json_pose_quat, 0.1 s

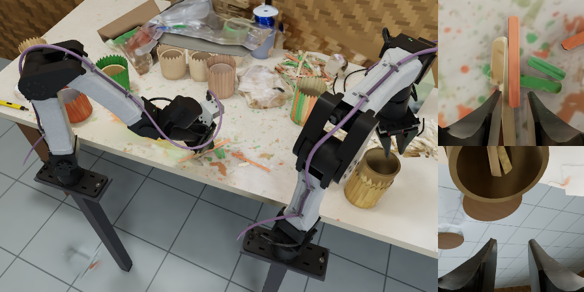R 229 -478 223, 5 -24 -97, 39 -89 24, 25. L 238 -19 43, 64 -48 -61, -59 -81 1, 20. Camera -362 -270 852, 58 21 -79, 34 -94 0
{"right": {"position": [0.229, -0.478, 0.223], "rotation": [0.124, 0.972, 0.200, 0.000], "gripper": 0.025}, "left": {"position": [0.238, -0.019, 0.043], "rotation": [0.144, 0.853, -0.276, 0.419], "gripper": 0.020}}

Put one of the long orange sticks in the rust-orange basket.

{"right": {"position": [0.224, -0.474, 0.230], "rotation": [0.127, 0.972, 0.200, 0.006], "gripper": 0.026}, "left": {"position": [0.239, -0.022, 0.048], "rotation": [0.145, 0.856, -0.257, 0.425], "gripper": 0.019}}
